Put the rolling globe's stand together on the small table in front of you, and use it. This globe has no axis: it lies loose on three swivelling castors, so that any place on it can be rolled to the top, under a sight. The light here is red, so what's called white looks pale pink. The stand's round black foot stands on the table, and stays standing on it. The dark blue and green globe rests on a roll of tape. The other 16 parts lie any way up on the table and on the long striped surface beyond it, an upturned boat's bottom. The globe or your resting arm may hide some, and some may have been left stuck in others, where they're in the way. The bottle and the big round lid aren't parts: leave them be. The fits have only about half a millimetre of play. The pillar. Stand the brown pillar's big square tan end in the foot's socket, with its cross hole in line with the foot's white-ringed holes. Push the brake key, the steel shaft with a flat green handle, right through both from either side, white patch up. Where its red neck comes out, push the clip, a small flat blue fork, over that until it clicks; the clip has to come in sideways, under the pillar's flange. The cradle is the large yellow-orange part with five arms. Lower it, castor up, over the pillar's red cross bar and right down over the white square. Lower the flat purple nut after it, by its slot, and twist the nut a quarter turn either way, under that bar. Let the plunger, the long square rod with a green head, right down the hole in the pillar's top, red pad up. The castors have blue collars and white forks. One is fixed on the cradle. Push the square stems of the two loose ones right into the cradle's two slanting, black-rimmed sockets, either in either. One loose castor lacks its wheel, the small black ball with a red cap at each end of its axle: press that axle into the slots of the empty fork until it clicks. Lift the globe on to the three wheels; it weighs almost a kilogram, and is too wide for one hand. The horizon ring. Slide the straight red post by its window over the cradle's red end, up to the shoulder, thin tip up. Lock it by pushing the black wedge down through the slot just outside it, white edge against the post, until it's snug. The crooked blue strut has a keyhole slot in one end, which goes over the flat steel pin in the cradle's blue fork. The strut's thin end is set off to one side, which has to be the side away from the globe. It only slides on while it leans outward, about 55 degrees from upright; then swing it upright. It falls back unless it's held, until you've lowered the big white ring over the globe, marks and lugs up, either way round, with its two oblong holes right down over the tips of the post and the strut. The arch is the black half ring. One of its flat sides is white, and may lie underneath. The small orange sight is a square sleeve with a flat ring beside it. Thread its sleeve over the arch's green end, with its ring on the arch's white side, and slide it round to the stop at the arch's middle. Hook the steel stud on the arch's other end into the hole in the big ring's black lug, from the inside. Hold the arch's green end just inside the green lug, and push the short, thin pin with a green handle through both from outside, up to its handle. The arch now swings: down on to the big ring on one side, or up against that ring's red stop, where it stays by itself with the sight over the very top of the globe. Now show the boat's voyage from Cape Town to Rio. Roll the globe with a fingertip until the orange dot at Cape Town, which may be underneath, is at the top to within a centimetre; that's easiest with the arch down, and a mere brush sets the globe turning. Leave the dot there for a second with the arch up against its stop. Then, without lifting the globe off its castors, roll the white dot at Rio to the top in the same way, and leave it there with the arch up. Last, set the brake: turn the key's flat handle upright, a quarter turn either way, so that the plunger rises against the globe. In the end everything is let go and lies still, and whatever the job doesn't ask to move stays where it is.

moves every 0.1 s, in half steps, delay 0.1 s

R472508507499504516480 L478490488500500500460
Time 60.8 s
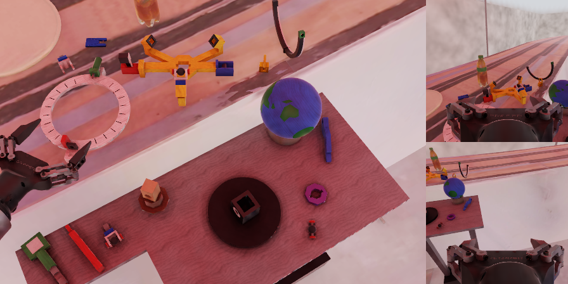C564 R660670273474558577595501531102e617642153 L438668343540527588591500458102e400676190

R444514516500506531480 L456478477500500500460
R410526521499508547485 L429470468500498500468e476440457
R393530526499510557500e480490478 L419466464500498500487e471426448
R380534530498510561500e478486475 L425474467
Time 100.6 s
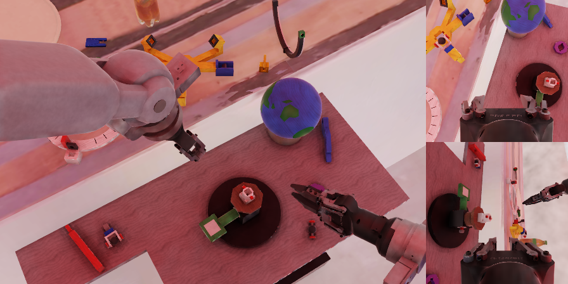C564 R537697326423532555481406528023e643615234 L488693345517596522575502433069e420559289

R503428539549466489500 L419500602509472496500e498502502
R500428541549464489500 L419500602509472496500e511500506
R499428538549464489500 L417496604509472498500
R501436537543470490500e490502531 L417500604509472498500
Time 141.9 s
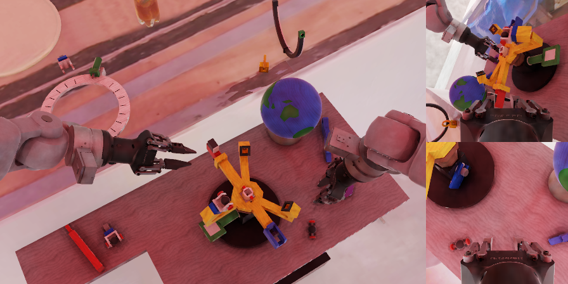C564 R559741341476597506533503594040e618615277 L491710347587548512464577448029e384607288

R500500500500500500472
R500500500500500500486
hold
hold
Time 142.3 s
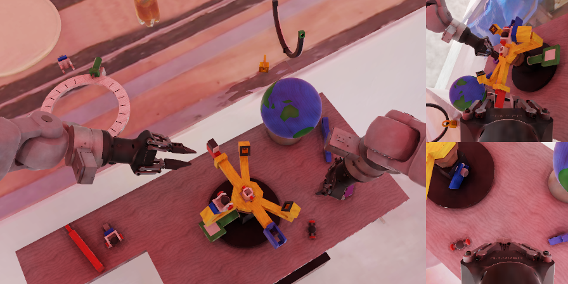C564 R559741341476597506533503594000e618615278 L491710347587548512464577448029e384607288

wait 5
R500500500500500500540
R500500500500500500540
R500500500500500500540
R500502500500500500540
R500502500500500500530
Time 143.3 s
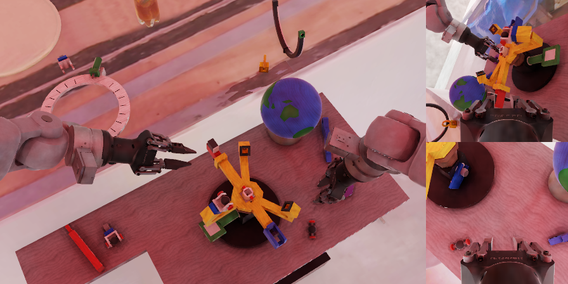C564 R559741341476597506533503594044e618615278 L491710347587548512464577448029e384607288

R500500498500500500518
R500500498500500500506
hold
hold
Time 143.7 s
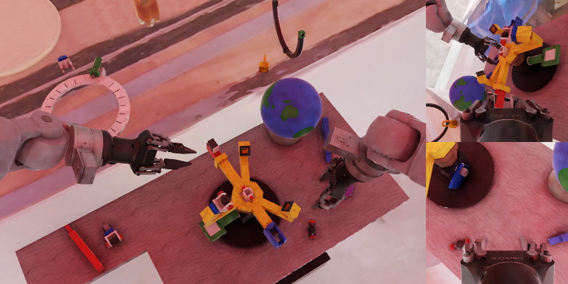C564 R559741341476597506533503594068e618615277 L491710347587548512464577448029e384607288

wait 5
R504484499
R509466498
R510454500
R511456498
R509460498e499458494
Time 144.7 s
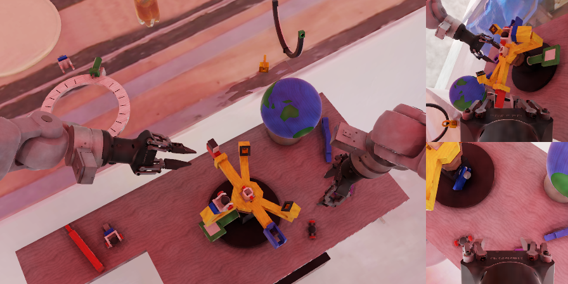C564 R560735341476597506533503594068e619611275 L491710347587548512464577448029e384607288

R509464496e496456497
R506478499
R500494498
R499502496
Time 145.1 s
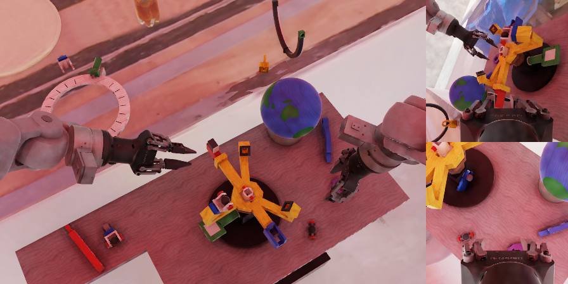C564 R562729340477597506533502594068e620605274 L491710347587548512464577448029e384607288

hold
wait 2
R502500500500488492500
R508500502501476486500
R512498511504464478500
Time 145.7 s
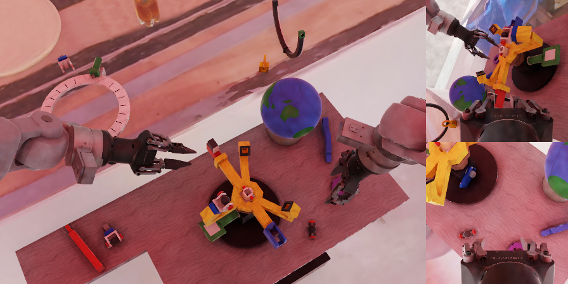C564 R562730339479598504528502596068e618603276 L491710347587548512464577448029e384607288

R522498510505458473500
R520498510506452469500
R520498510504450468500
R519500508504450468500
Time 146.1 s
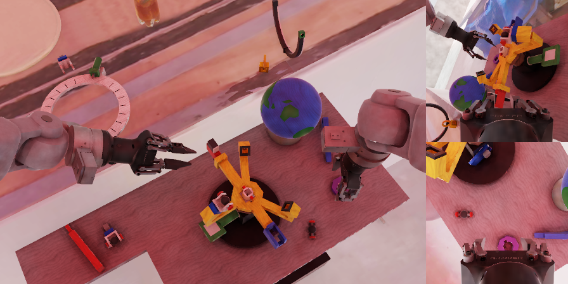C564 R567730341498600504497496600068e608597282 L491710347587548512464577448029e384607288

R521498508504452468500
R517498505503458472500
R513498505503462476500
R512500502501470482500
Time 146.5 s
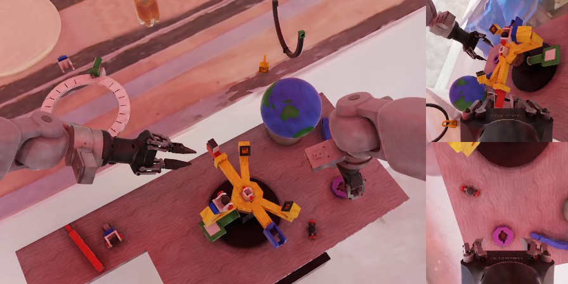C564 R570729343515599509467497594068e598592287 L491710347587548512464577448029e384607288

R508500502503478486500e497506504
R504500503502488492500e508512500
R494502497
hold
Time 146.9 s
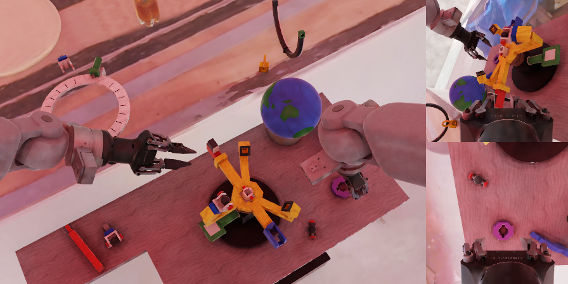C564 R572729343523596513452500588068e596592288 L491710347587548512464577448029e384607288

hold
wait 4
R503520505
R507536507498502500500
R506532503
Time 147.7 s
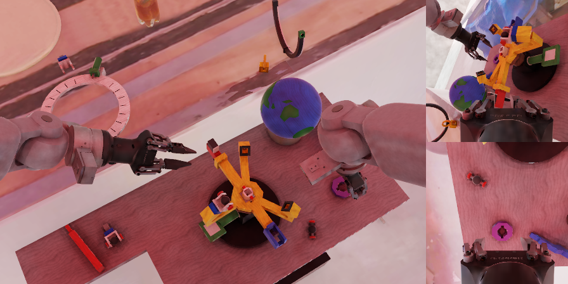C564 R572731344523596513452500588068e596594288 L491710347587548512464577448029e384607288

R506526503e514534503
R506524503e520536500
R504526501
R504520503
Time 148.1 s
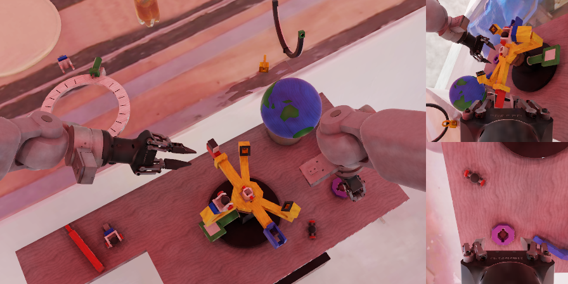C564 R574737344523597512452501588068e598600289 L491710347587548512464577448029e384607288

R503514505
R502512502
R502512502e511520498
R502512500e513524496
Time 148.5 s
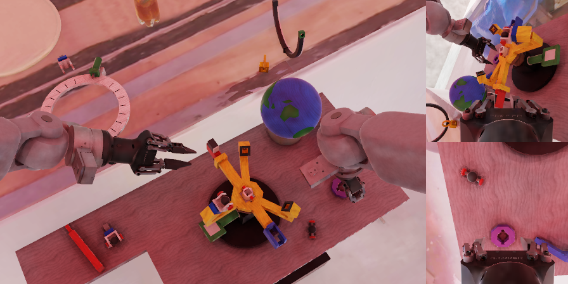C564 R574739345523596512453501588068e598603290 L491710347587548512464577448029e384607288

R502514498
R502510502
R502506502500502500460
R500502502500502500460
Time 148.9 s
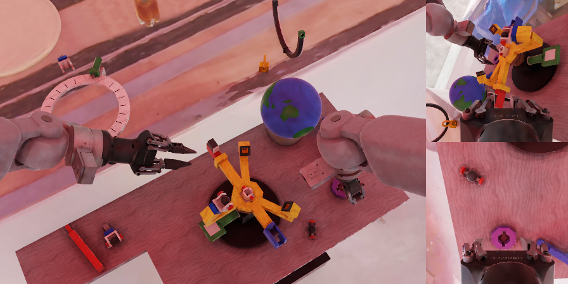C564 R575741345523597512453501588068e600606289 L491710347587548512464577448029e384607288

R498500502500500500460
R498500500500500500460
R498500500500500500460
R498500500500500500460
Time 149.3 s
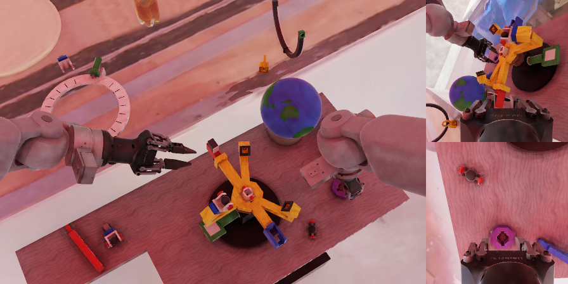C564 R575742345523597512453501588047e600605289 L491710347587548512464577448029e384607288

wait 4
R498470500
R496442499
R480416500502484500490
R465410493502470502490e524446472
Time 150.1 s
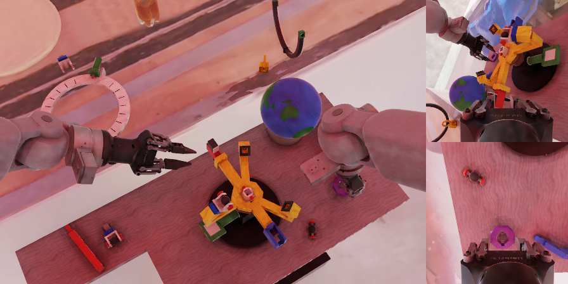C564 R574735345523597512451501587047e600601288 L491710347587548512464577448029e384607288

R442406485500452502490e523444468
R427404480502442502490
R417404478502434502490
R417406476502432500490
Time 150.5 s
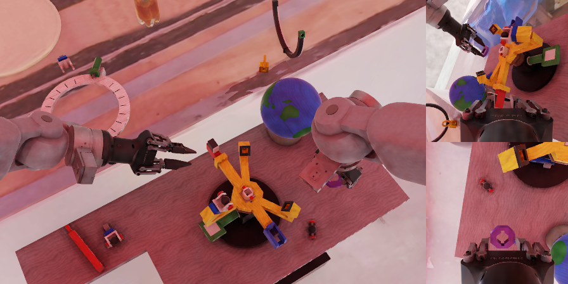C564 R564719342518597518428501570047e603590283 L491710347587548512464577448029e384607288

R419420478502434500490e511462474
R417434478502432502490e514478478
R419454476500434502490
R419464478502434500490
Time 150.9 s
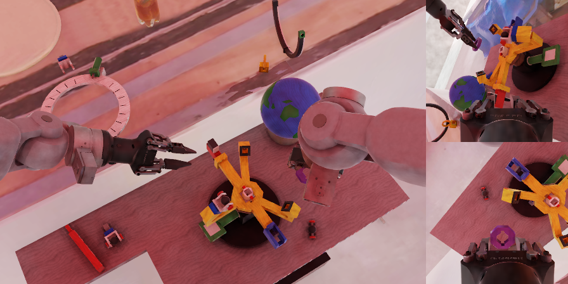C564 R545702337505597525402500522047e604581278 L491710347587548512464577448029e384607288

R417484478502432500490e501510504
R419496476500432502490e506526511
R421508475497438504490
R431510478500444502490
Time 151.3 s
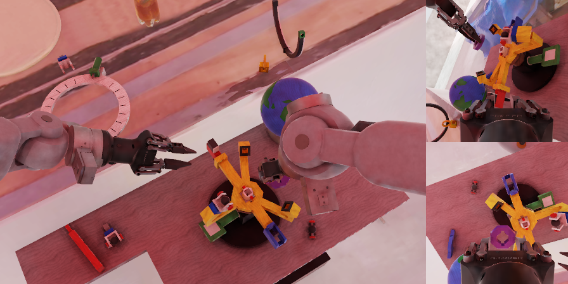C564 R529699333492596525404499473047e603581279 L491710347587548512464577448029e384607288

R443518481500454500490
R456524485500464500490
R473534491500480500490
R489540496498492500490
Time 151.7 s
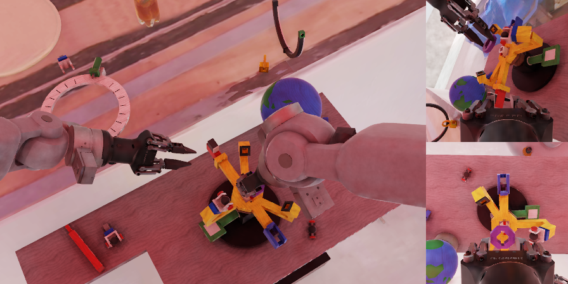C564 R518702330484596522416499445047e601585282 L491710347587548512464577448029e384607288

R496528497
R502512500
hold
hold
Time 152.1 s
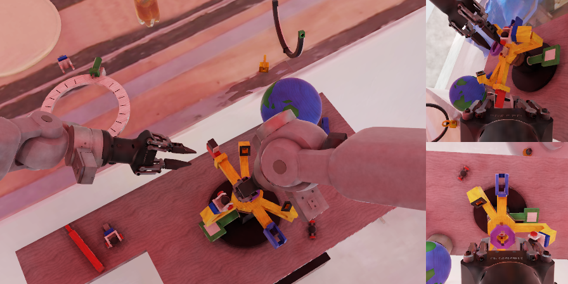C564 R517706330484596521418499443047e600588284 L491710347587548512464577448029e384607288

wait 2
R502504500
R502508498
R502510498
R500510498500502498490e487492504
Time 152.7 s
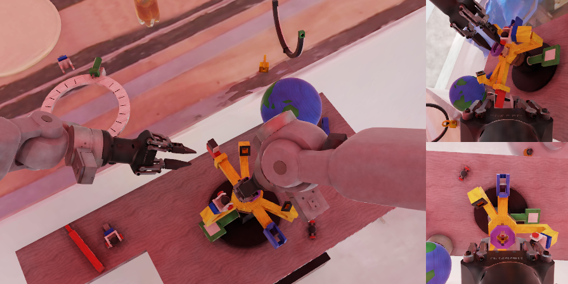C564 R518707330484596521418499443047e600588284 L491710347587548512464577448029e384607288

R500508500e485488503
R500504502
R502502502
R500502502
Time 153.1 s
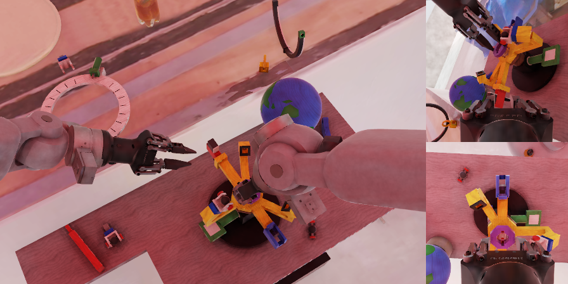C564 R518709329485597521417500444047e598588285 L491710347587548512464577448029e384607288

R500504502
R500506500
R500508500
R502512500
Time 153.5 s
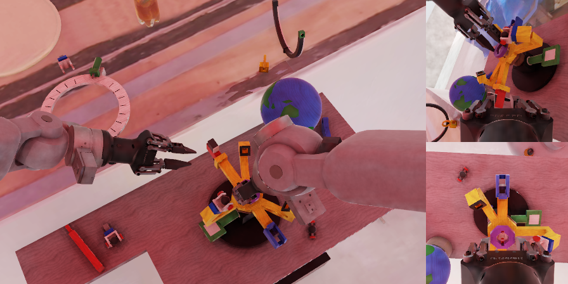C564 R518710329485597521417500444047e598588285 L491710347587548512464577448029e384607288

R502510500
R502510500
R500510500
R500510500
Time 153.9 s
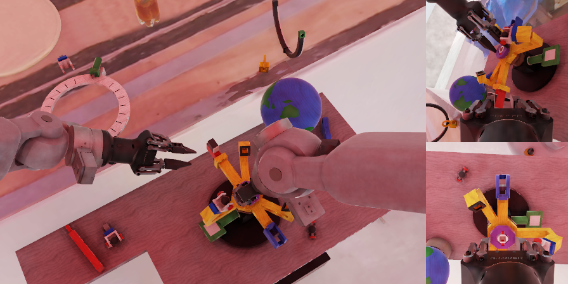C564 R518712329485597521417500444047e598589286 L491710347587548512464577448029e384607288

R502510500
R502510500
R500508500
R500500500
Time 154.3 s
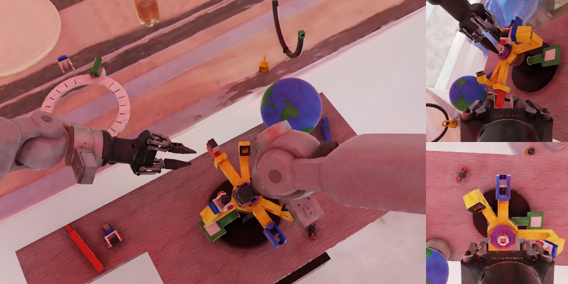C564 R518713329485597522417500444047e598590286 L491710347587548512464577448029e384607288

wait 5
R500500500500484500490
R500500500500470500490
R504500501500468500490
R502500500500468500490
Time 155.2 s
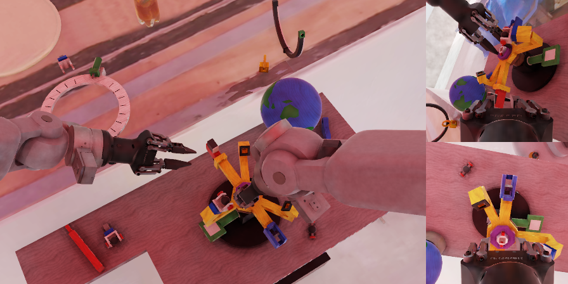C564 R517713329482596519427500432047e598590286 L491710347587548512464577448029e384607288

R502500500500466502490e491474494
R502500502500466502490e480464496
R502500502500466500490
R502500502500466500490
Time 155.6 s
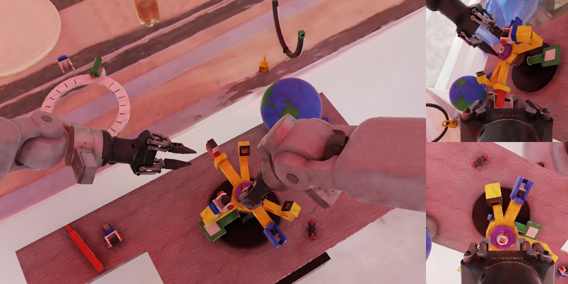C564 R517713329477596514446500416047e598586285 L491710347587548512464577448029e384607288

R502500502500466500490e478476500
R500500502500466500490e471472502
R502500502500464498490
R500500502500466500490
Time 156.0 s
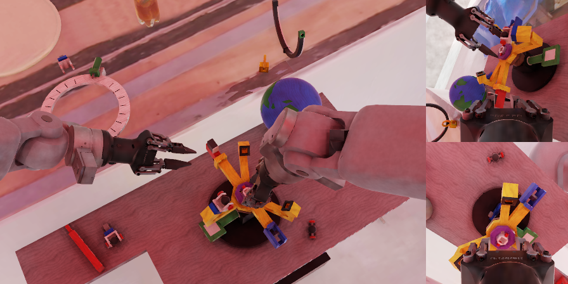C564 R517713329475596508467499406047e595583285 L491710347587548512464577448029e384607288

R500500502500466500490
R501500504502466500490
R499500504502464500490e503512505
R500500502500464500490e507520505
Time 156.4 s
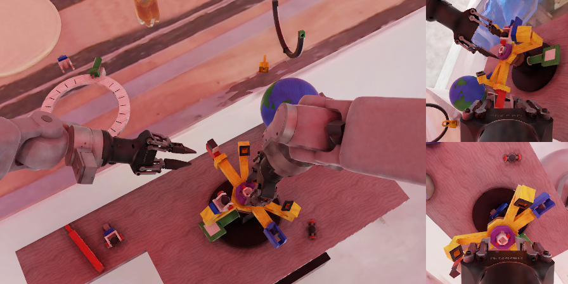C564 R517713329473596502492500400047e591581285 L491710347587548512464577448029e384607288

R498500502500466502490
R498500502500466502490
R500500502500466500490
R498500502500466500490e504524509
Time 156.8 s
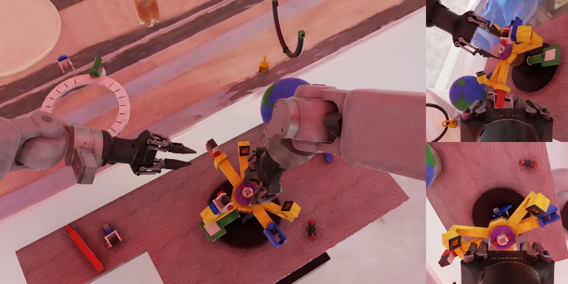C564 R518713329474596494522500402047e591584287 L491710347587548512464577448029e384607288

R498500502500466500490e513532509
R496498501500466502490
R496498501500466502490
R495500503500466502490
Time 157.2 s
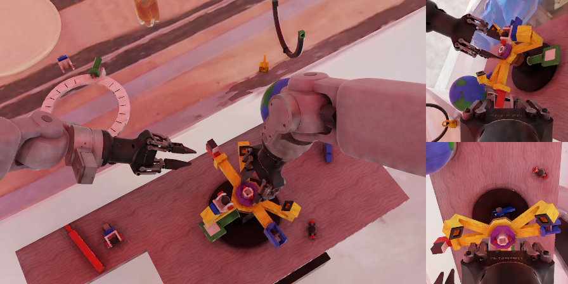C564 R518713329476596488546500411047e591588289 L491710347587548512464577448029e384607288

R499500504500480502490e507522505
Re514518503
hold
hold
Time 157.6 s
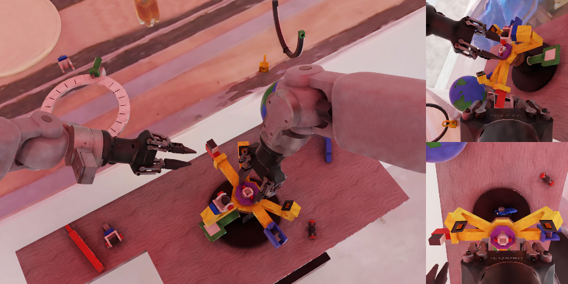C564 R518713330478596485557500418047e590590290 L491710347587548512464577448029e384607288

hold
R498500500500500500516
R498500500500500500516
R498500500500500500514
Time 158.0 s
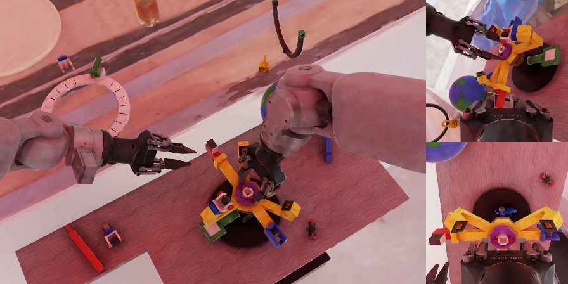C564 R518713330478596485557500418052e590590290 L491710347587548512464577448029e384607288

R498498502502500500505
hold
hold
hold
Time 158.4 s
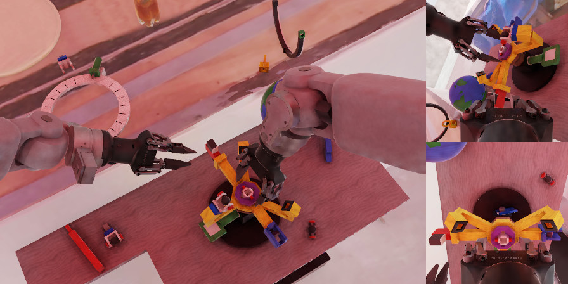C564 R517713330477596485556500417062e590590290 L491710347587548512464577448029e384607288

hold
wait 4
R506474503 L473494501505498507520
R513448507 L447488502511498514520
R514440513495508505500 L422480503518496522514
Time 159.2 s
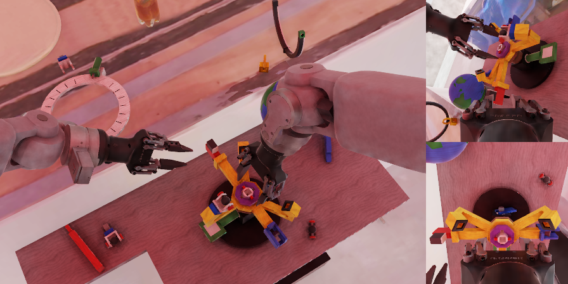C564 R518710330478596485557500418062e591589289 L486710348585551514462577450040e381607284

R514450513488512508500e539514487 L410476501523496527500
R519468518483520513500e546540493 L402470501525494527500
R515482519478528520500 L398468501525494529500
R521490518469536524500 L398466502527494530500
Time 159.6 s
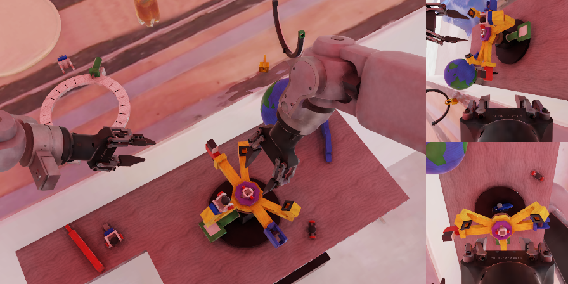C564 R521701332469593479548496412062e598591286 L465706349572565526447575461048e370611262

R522488523464542528500 L401462507529496528500
R527488528464546528500 L401460507529496528500
R527490528464546528500 L396460508529494528500
R528490526462546529500 L395468506527494530500
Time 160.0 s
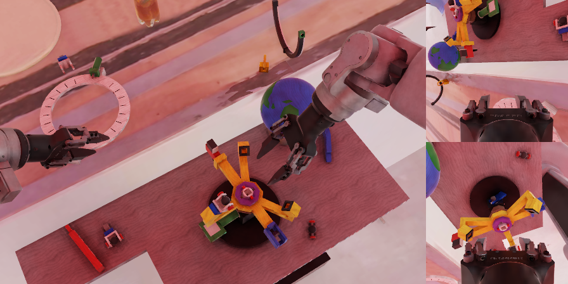C564 R524698335448580470526482405062e605600285 L444702350556572540433568471048e364633237

R528490524462546529500 L393478506526496532500e513532425
R528492524462546529500 L391486505528496532500e512516429
R528490524462544529500 L389494503528494532500
R528492524462544529500 L390506501526494532500
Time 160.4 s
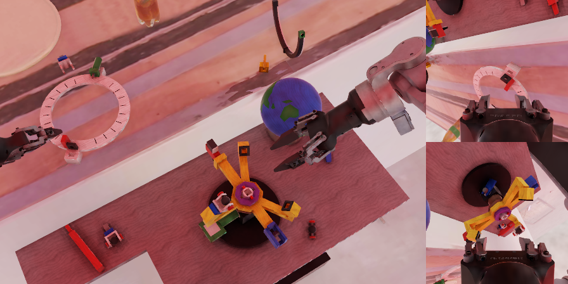C564 R529694340421555473500456410062e613613281 L417698352534573559418554481048e367643219

R528490524462546527500 L391510503526496532500e512492439
R527490519462544527500 L391518503524496531500e504470446
R525488517462544529500 L383524504524494531500
R520492514466538526500 L382530501525492529500
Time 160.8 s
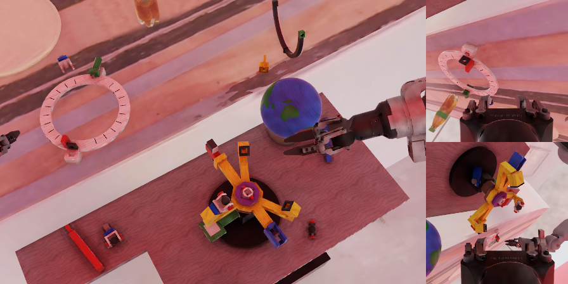C564 R534690345406531490485432429062e621622275 L394699354515565574407536488048e370643207

R520494510469534523500 L382532501524492531500e508490469
R513492509478524518500 L384532502524494531500e504488480
R509496504483518515500e520526471 L384532500524494531500
R502500502490510508500e511518484 L393534497521492527500
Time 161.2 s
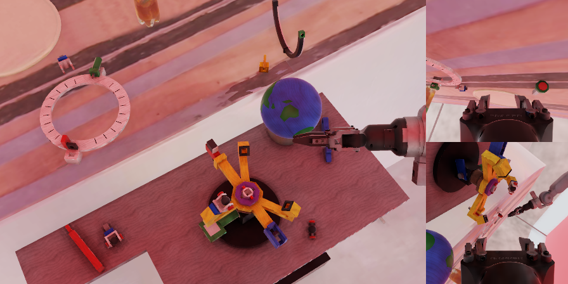C564 R538688348402517507482417447062e627628267 L371703356499550586402516489048e372642201

L404530500518494524500
L428520502515496519500
L443518499509496514500
L473508501505498507500e494496509
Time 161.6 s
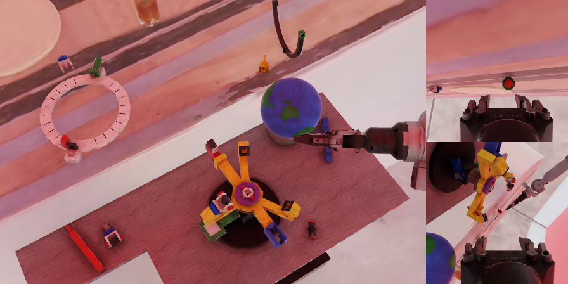C564 R538688348402515509482415450062e628629265 L354708356488538592401501487048e373644201

L490504500e495492507
hold
hold
hold
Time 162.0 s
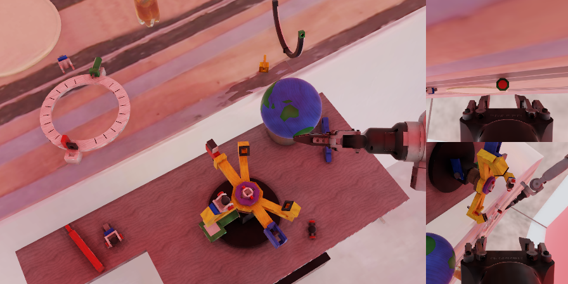C564 R538688348402515509483415450062e628630265 L352709356487537592401500486048e372644202

hold
L497514518
L494528531
L493522527500498500500
L490518520
L493514523
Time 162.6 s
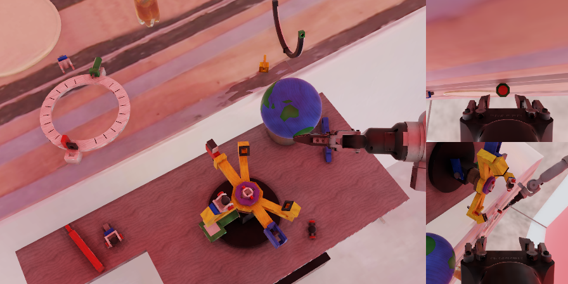C564 R538688348402515509483415450062e628630265 L351712360486537592401500486048e371646208

L495512526
L496510520
L495508513
L496506511
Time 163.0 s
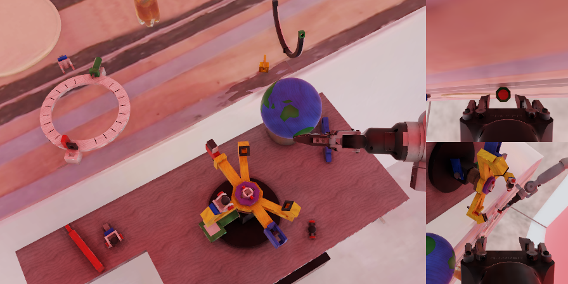C564 R538688348402515509483415450062e628630266 L351715364486537592401500485048e370647212

L497504514
L499504516
L497504516
L498504510
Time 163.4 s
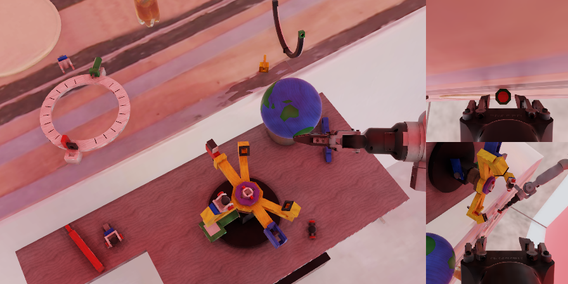C564 R538688348402515509483415450062e628630266 L350716367486537592401500485048e370648215

L499500506498500500460
L500498502498500498460
L500498502500500500462
L502500500500500500471
